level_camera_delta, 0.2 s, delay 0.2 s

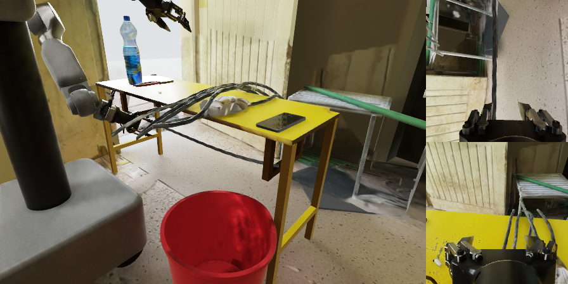R -108 -8 873, 46 55 69, 83 2 -56, 88. L -244 380 989, 72 53 46, -37 84 -39, 43. Camera 239, 0 40 92, 100 -1 0

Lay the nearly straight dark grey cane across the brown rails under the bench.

L481496482498500502501
